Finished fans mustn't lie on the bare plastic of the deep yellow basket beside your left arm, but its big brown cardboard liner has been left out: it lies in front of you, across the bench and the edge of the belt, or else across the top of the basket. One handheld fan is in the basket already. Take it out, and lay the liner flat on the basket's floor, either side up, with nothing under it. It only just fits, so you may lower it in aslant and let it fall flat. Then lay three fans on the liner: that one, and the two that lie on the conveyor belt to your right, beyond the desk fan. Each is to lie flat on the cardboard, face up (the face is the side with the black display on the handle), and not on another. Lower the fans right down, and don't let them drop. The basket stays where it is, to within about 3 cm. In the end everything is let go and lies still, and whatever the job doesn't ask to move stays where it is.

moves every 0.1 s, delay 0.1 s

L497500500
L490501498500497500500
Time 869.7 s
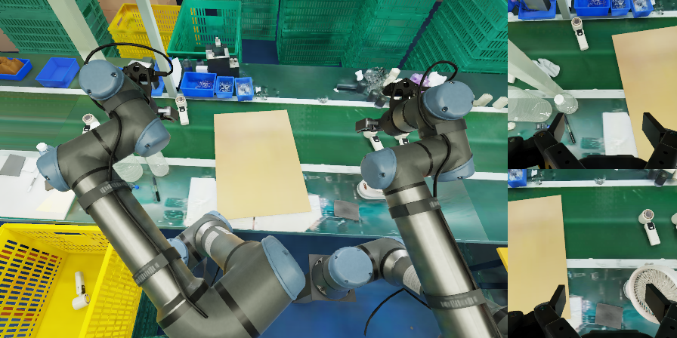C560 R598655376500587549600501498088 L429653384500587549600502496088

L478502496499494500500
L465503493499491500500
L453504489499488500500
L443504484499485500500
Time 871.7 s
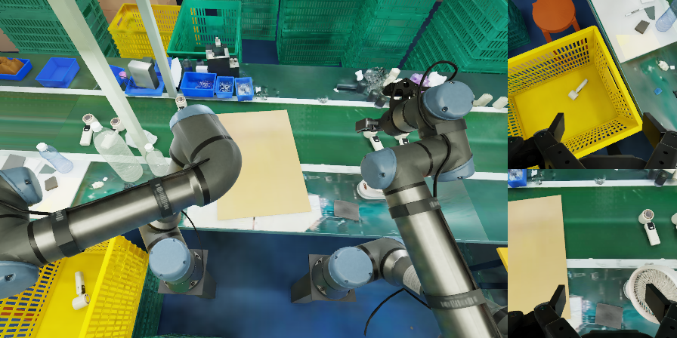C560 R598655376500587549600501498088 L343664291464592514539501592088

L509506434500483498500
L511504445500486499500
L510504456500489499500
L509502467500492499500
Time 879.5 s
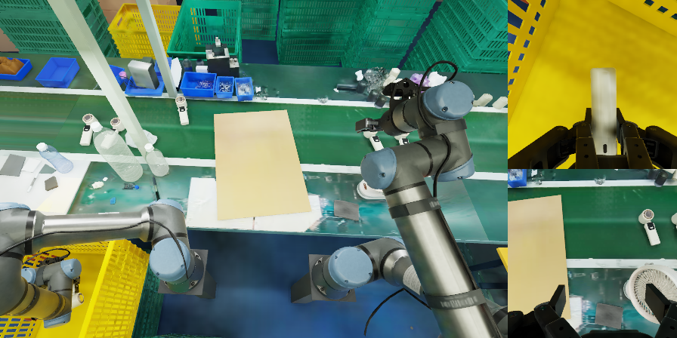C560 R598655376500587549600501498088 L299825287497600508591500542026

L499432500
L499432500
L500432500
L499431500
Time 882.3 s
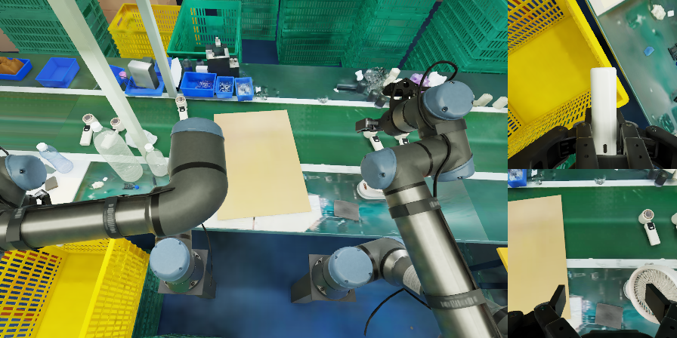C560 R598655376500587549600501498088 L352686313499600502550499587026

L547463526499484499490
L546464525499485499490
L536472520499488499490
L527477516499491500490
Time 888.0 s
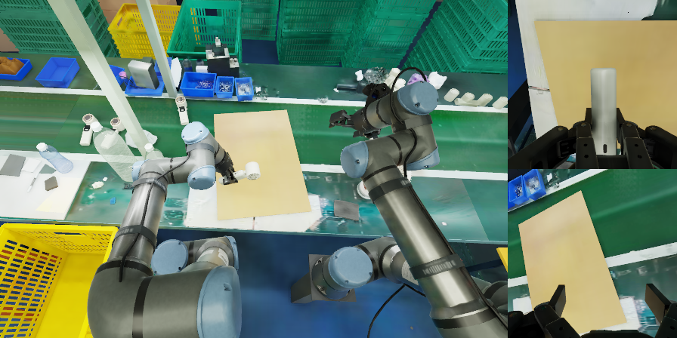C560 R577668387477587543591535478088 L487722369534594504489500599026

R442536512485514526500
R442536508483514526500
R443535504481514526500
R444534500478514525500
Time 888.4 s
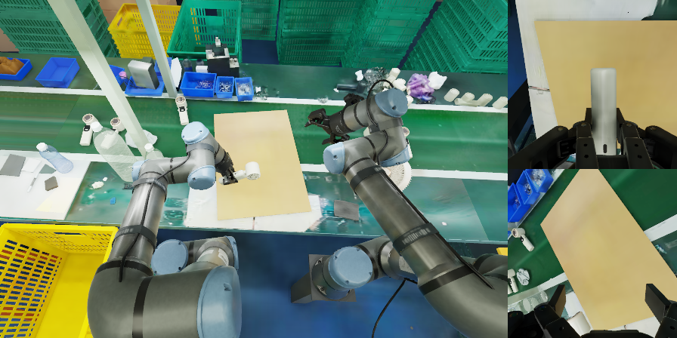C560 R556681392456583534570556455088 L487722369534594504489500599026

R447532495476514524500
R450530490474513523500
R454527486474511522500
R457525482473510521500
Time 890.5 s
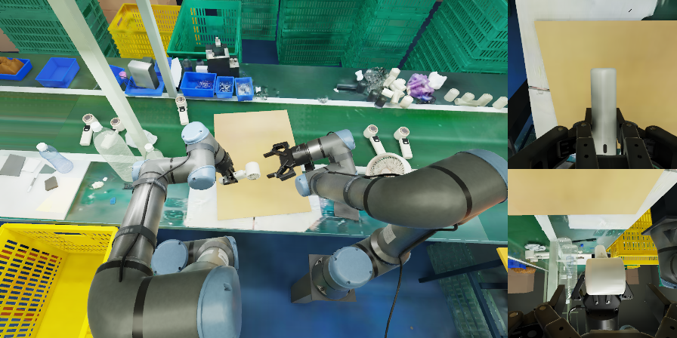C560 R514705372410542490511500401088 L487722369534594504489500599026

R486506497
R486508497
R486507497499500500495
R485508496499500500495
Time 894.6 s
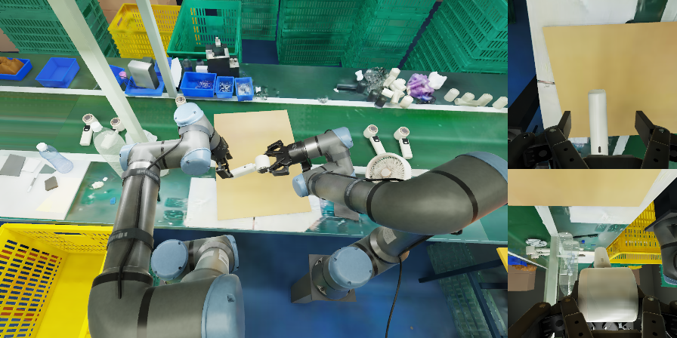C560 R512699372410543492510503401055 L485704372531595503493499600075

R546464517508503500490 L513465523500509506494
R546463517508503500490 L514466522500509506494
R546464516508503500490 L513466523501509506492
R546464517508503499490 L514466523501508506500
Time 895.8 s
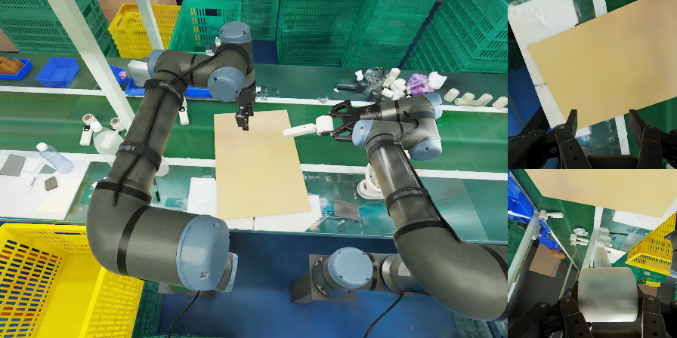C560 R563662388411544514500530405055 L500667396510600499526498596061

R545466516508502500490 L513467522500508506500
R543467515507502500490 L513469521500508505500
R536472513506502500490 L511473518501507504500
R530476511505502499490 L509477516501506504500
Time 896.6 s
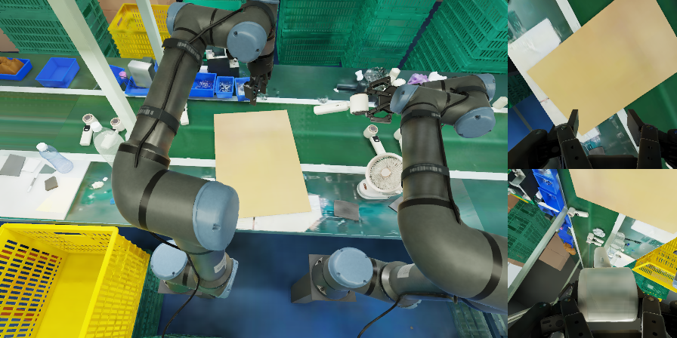C560 R585645395413543523503552415055 L507651406500600500555500584058

R500499500535484492490 L499499500500545500500
R500499500536482492490 L500499500500547500500
R500499500535482492490 L500499501500546500500
R500499500534483493490 L500499501500544500500
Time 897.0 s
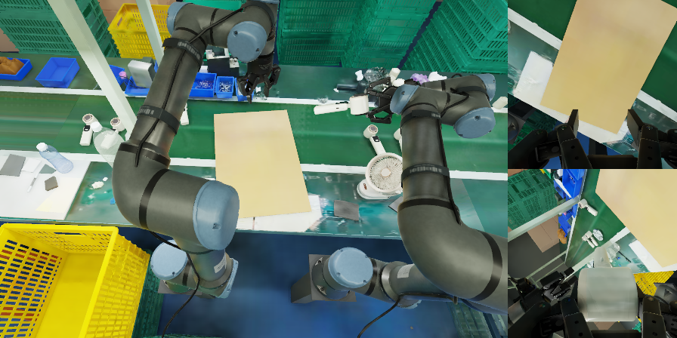C560 R585645395413543523525580446055 L507651406500600500590500543058

R500499500529487494490 L500499501500537500500
R500499500525489495490 L500500500500532500500
R500499499513494497490 L500500500500518500500
R500499499506497498490 L499500500500508500500
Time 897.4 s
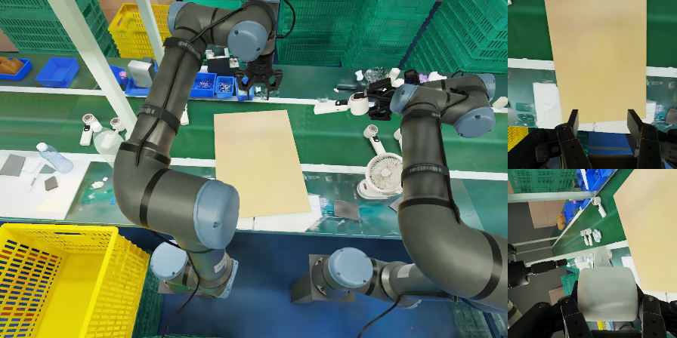C560 R585645395413542524539590481055 L507651406500600500600500499058

hold
hold
hold
hold
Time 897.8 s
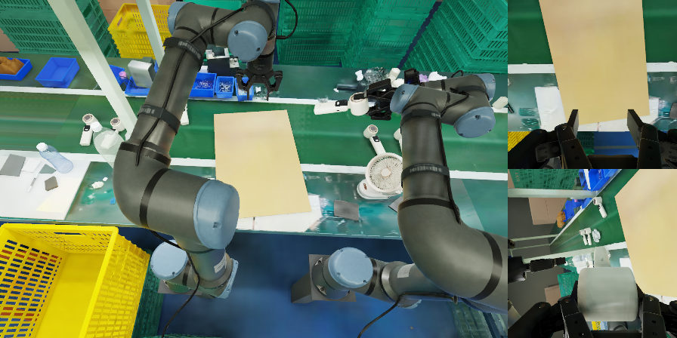C560 R585646395413543523540590483055 L507651406500600500600500495058

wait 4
L502502506
L505509523502499500500
L510520549503498500500
L515534573504498501500
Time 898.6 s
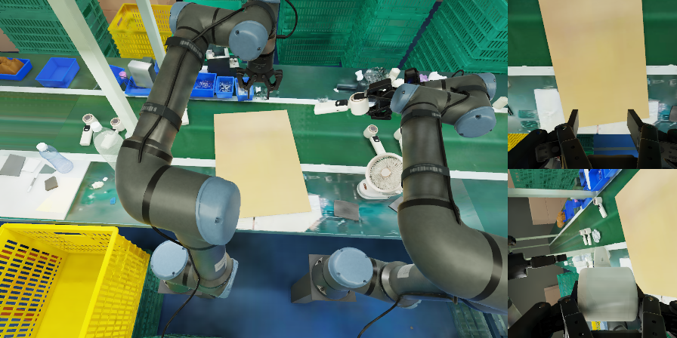C560 R585645395413543524540590484055 L509654413500600501600500496058

L520548593505497501500
L523563605506497501500
L525578612507496501500
L526592612507496501500
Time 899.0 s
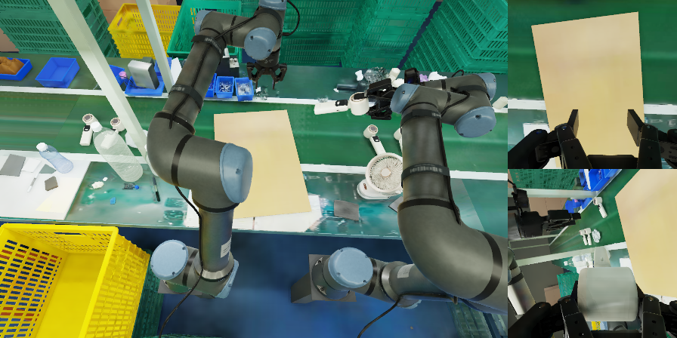C560 R585645395413543524540590484055 L516671444499600507600501500058

L525603608507496501500
L523613600506496500500
L520614587506496500500
L518612573506496500500
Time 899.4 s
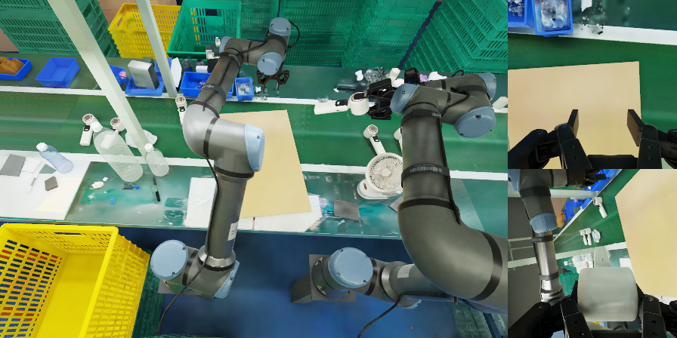C560 R585645395413543524540590484055 L526708482498599516600501505058

L515604558506497500500
L512591544505497500500
L508570530504498500500
L505544517
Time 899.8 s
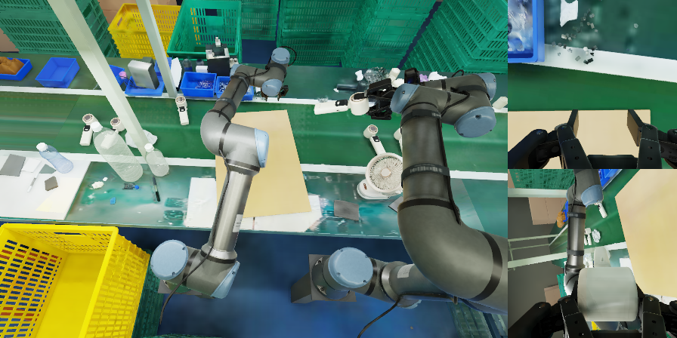C560 R585645395413543524540590484055 L531744502498597522600500510058

L503520507
L502505501
hold
L502502499
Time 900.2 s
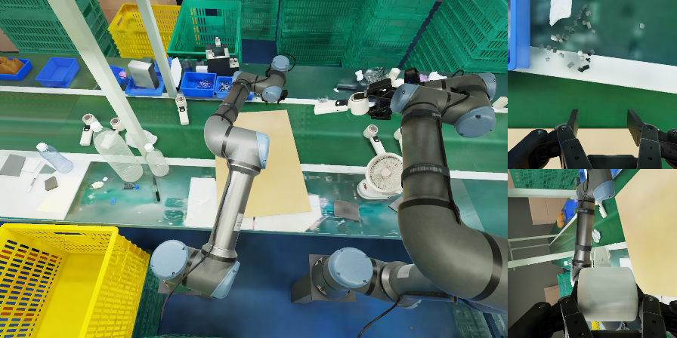C560 R585645395413543524540590484055 L532752505498597524599500511058

hold
hold
hold
hold
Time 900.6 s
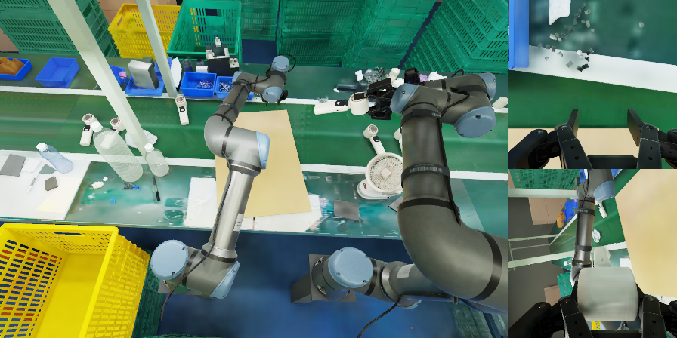C560 R585645395413543524540590484055 L533752505498597524599500510058

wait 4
L500502501
L500504500
L500506500
L499505500
L500505500
L499506499
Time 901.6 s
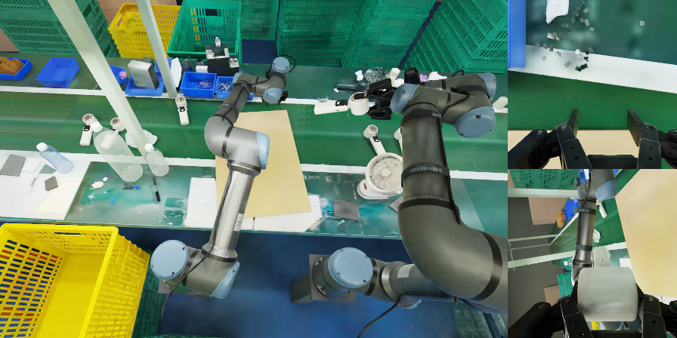C560 R585645395413543524540590484055 L533754505498597524599500510058

L499505499
L499505499
L500503500
L500503500
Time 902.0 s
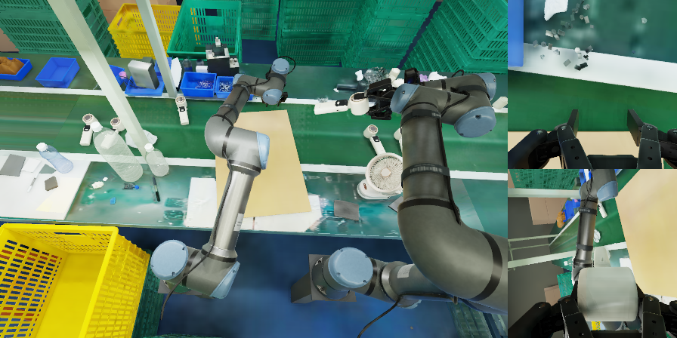C560 R585645395413543524540590484055 L533755505498597524599500510058

L500502500
L500502500
L500503500
L499504500
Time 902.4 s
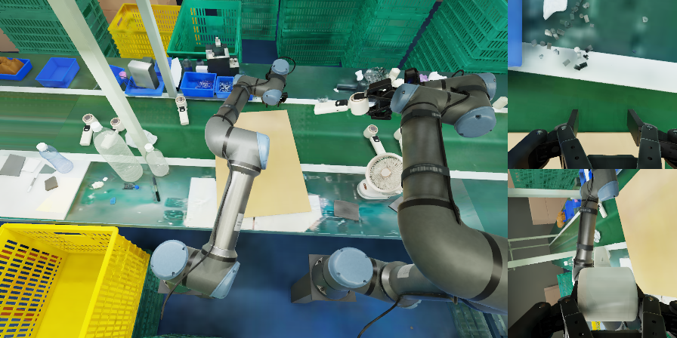C560 R585645395413543524540590484055 L533756505498597524599500510058

L499504499
L499504499
L499504499
L500503500
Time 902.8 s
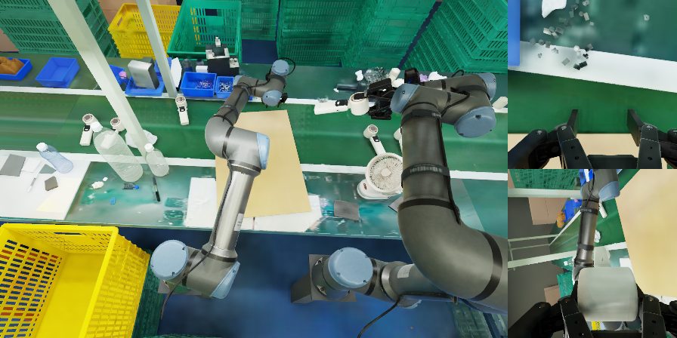C560 R585645395413543524540590484055 L533757505498597524599500510058

L499504499
L499504499
L500501500
L500499500
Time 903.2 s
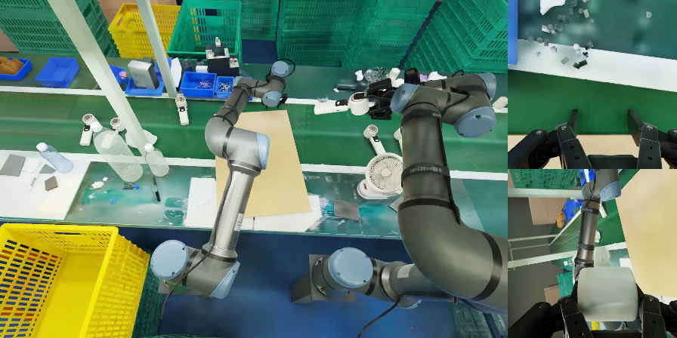C560 R585645395413543524540590484055 L533758505498597524599500510058

hold
hold
hold
hold
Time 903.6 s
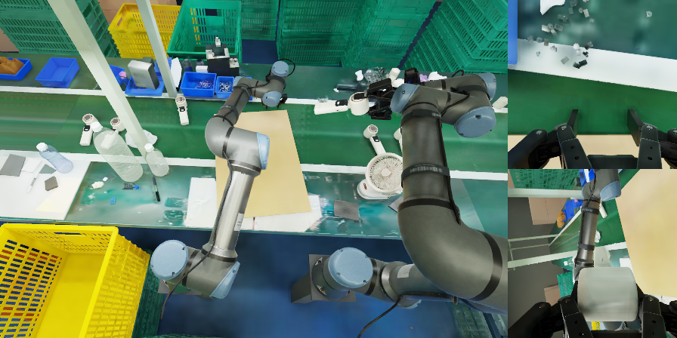C560 R585645395413543524540590484055 L533758505497597524599500510058

L500500500
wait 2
L500500500
L500501500
hold
L500502500
L500502500
L500502500
L500502500
L500503500
L500503500
L500503500
L500502500
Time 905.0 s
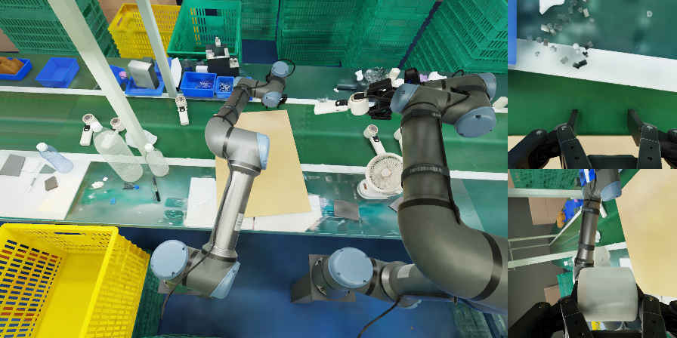C560 R585645395413543524540590484055 L533759505498597524599500510058

hold
L500502500
L500502500
hold
L500501500
hold
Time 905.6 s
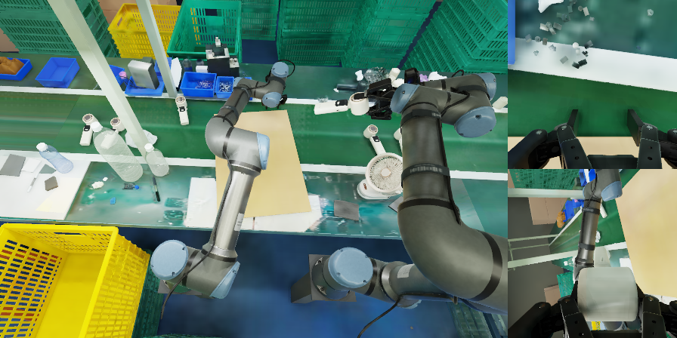C560 R585645395413543524540590484055 L533760505498597524599500510058

hold
L500502500
L500502500
hold
L500500500
hold
L500499500
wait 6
L500500499
hold
L500500499
L500499498
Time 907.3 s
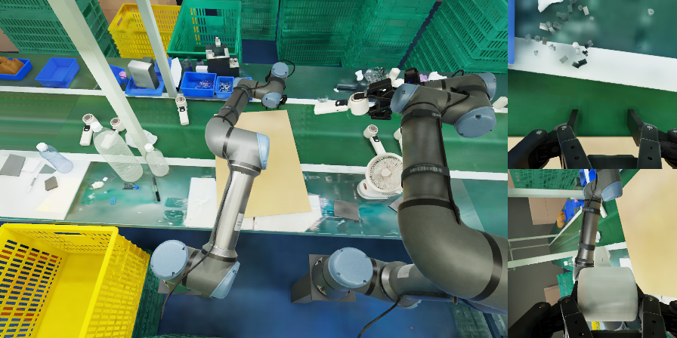C560 R585645395413543524540590484055 L533760505498597524599500510058

L500499496
L501499494
L501499493
L502499493
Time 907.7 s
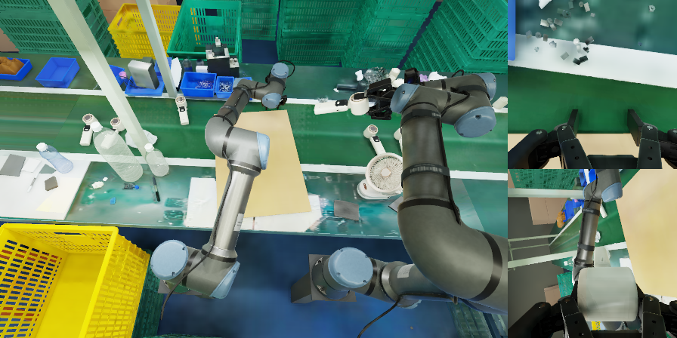C560 R585645395413543524540590484055 L533760503498597524599500510058

L502499492
L502499493
L502499493
L502499494
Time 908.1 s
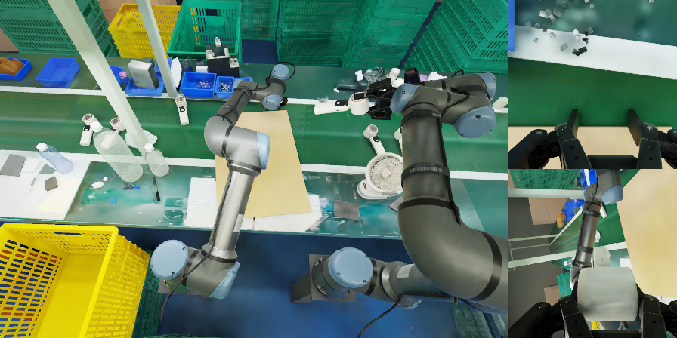C560 R585645395413543524540590484055 L533760501498597524599500510058

L503499493500501500500
L503499493
L502499493
L502499493500501500500
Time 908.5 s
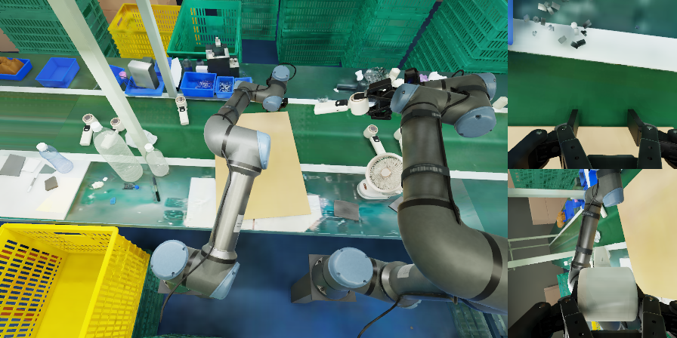C560 R585645395413543524540590484055 L534760499498597524600500510058

L502499493
L503499493500502500500
L503499493
L503499492
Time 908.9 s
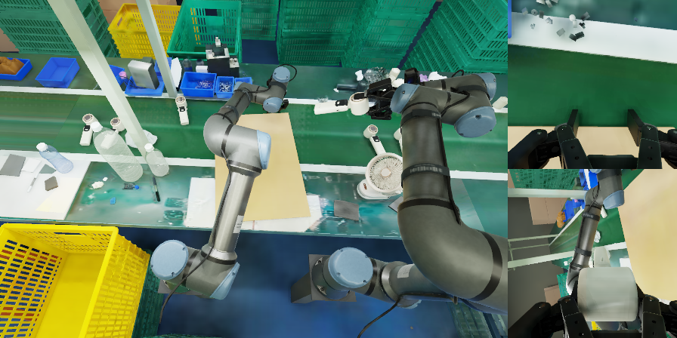C560 R585645395413543524540590484055 L534760496498597524600500508058

L503499493
L503499493500501500500
L502499493
L502499492
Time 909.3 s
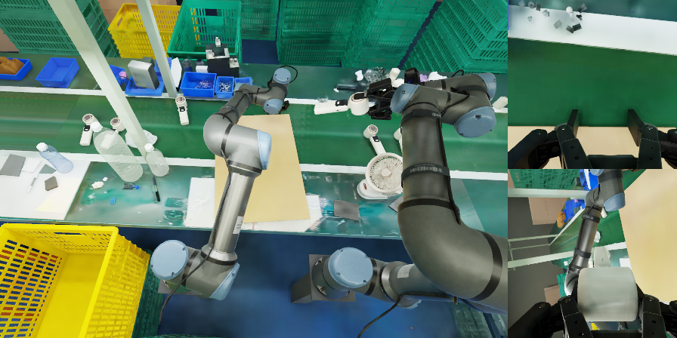C560 R585645395413543524540590484055 L535760494498597524600500507058

L503499493
L503499493501501500500
L503499493
L502499493
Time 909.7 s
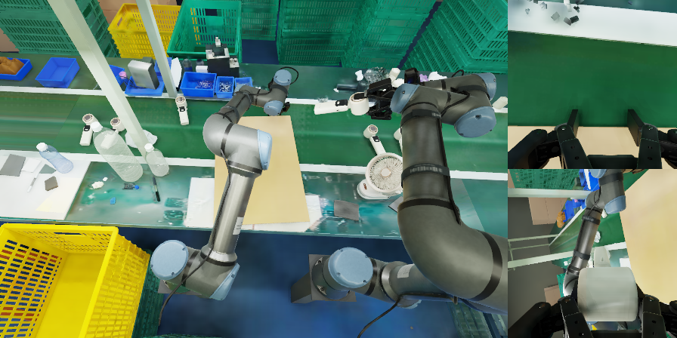C560 R585645395413543524540590484055 L535760492498597524600500506058

L502499493500501500500
L502499493
L503499493
L503499493500501500500
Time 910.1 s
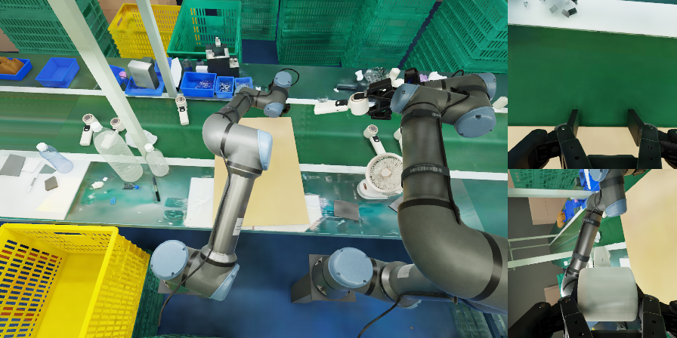C560 R585645395413543524540590484055 L536760489498597524600500505058

L503499493
L502499493
L502499493500501500500
L502499493
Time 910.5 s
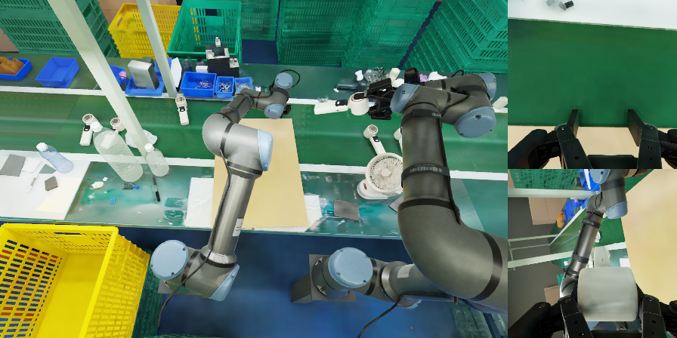C560 R585645395413543524540590484055 L536760487499597524600500505058

L503499493500502500500
L503499493
L503499492
L502499492
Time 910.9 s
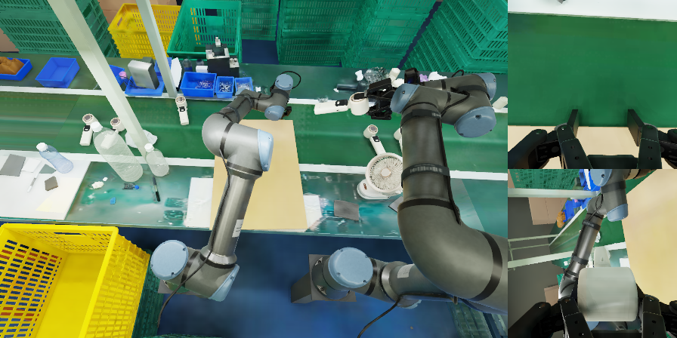C560 R585645395413543524540590484055 L537760485499597524600500503058

L503499493500501500500
L502500493
L503499493
L502499492500501500500
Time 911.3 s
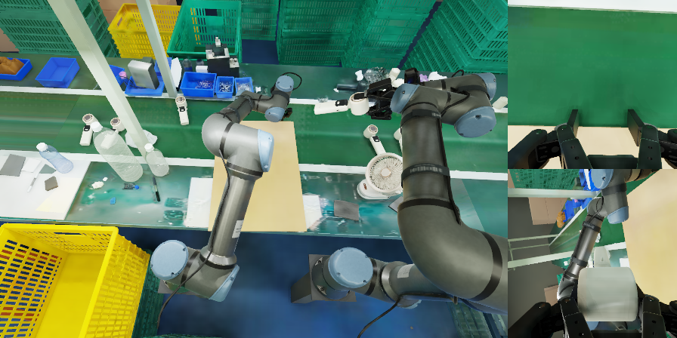C560 R585645395413543524540590484055 L538760482499597524600500502058

L503499493
L502499493
L503499493500501499500
L502500492
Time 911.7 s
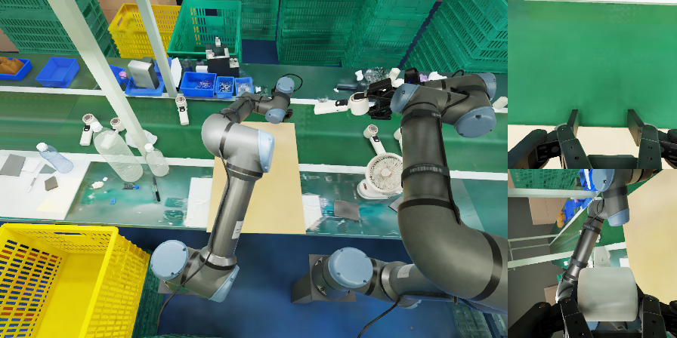C560 R585645395413543524540590484055 L538760480499597524600500501058

L503499493
L502499493500501500500
L503499493
L502499493
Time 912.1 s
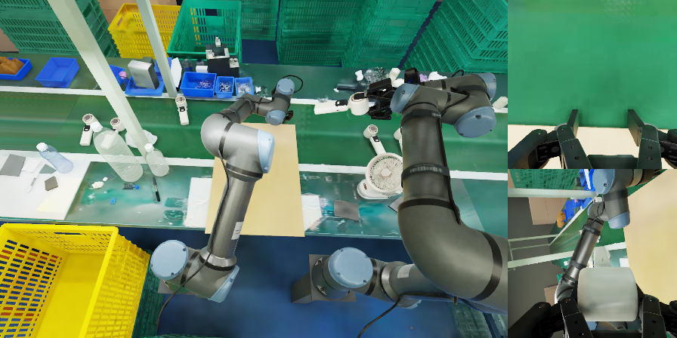C560 R585645395413543524540590484055 L539760478500597524600500500058

L502499493500501500500
L502499493
L502499495
L502499495
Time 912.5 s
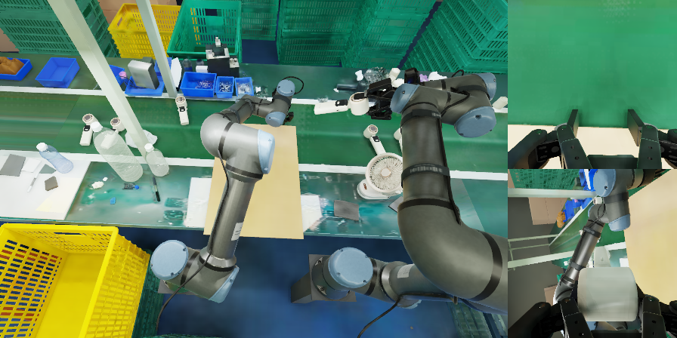C560 R585645395413543524540590484055 L539760475500597524600500499058

L502499496501501500500
L502499495
L502499496
L501499495
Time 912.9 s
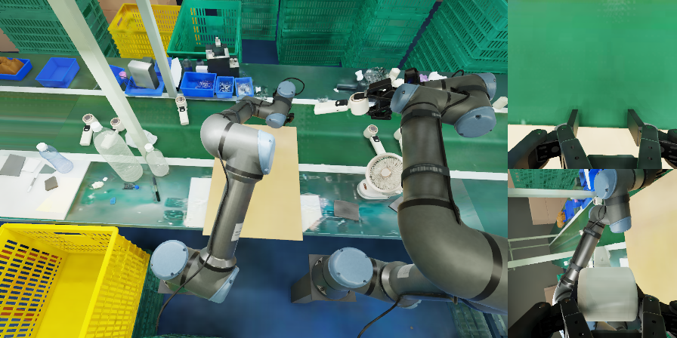C560 R585645395413543524540590484055 L540760474501597524600500498058

L501499496
L501499496
L501499497
L501499496500501500500
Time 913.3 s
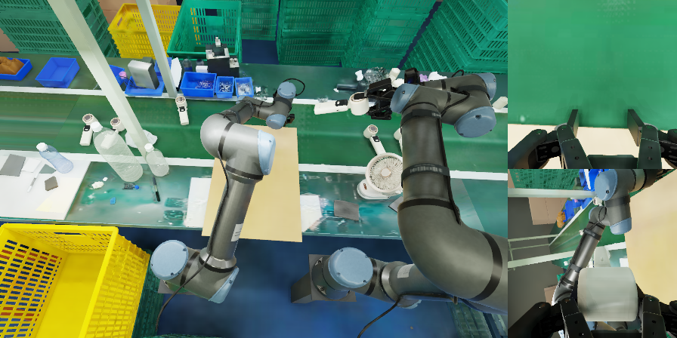C560 R585645395413543524540590484055 L540760473501597524600500498058

L501499497
L501499497
L501499497
L501499496
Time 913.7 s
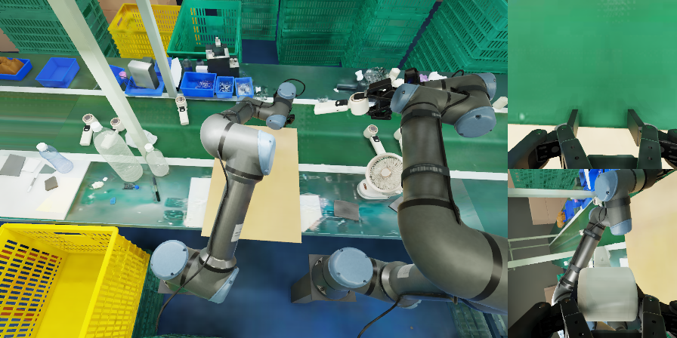C560 R585645395413543524540590484055 L540760472501597524600500497058

L501499496
L502499496
L502499497
L501499497
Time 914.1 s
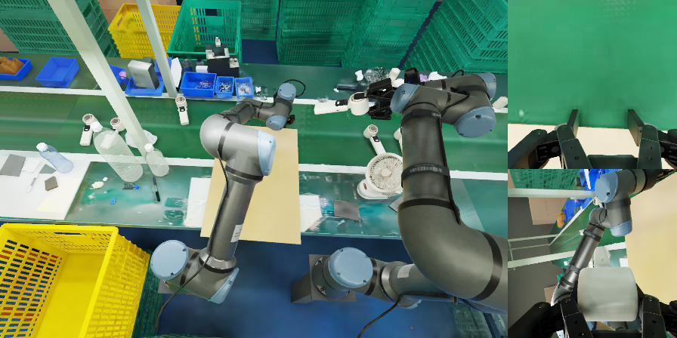C560 R585645395413543524540590484055 L541760471501597524600500497058

L500499498
hold
hold
hold
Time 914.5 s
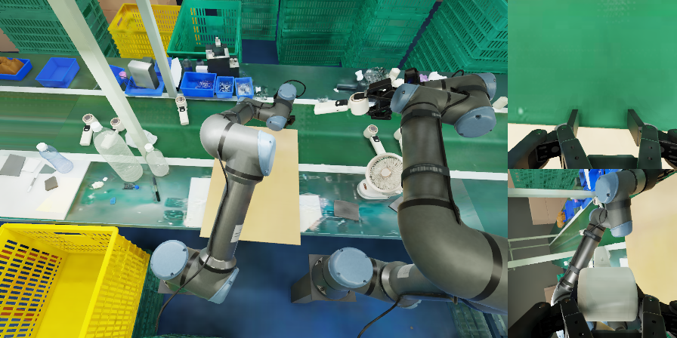C560 R585645395413543524540590484055 L541760470501597524600500497058

L501499501
L501498502
L500485503
L500473503500501500500
L493459489501504504500
L487455475502506508500
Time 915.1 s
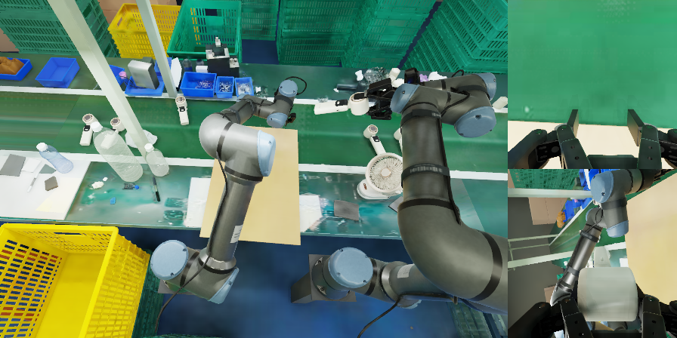C560 R585645395413543524540590484055 L541754471501597524600500496058

L481457457502509512500
L480460453503510512500
L478463448503510513500
L478463450503510513500
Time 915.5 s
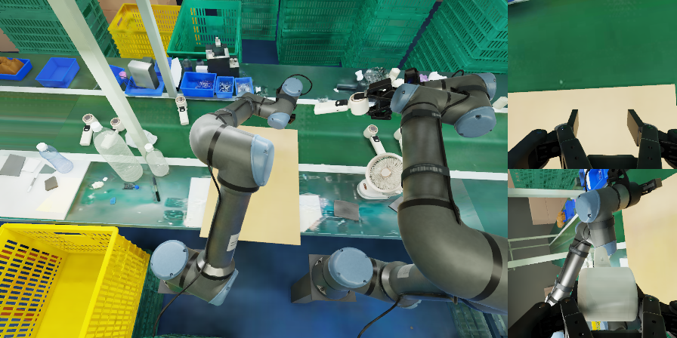C560 R585645395413543524540590484055 L534739457490596528598514486058

L479463449503510513500
L479463449503510513500
L479462448503510513500
L479462449503510514500
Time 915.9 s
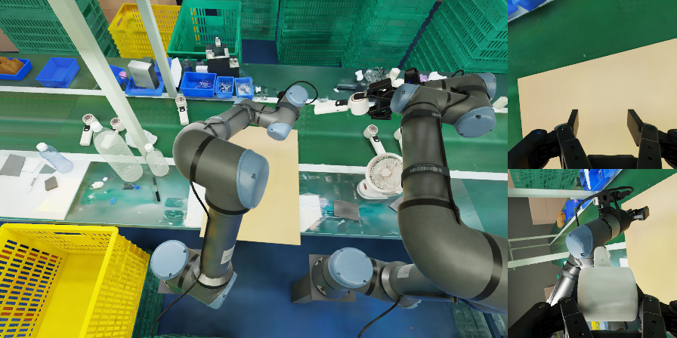C560 R585645395413543524540590484055 L525725438479592534592530475058

L478463449503510514500
L478463449503510513500
L478463449503510513500
L479463449503511513500
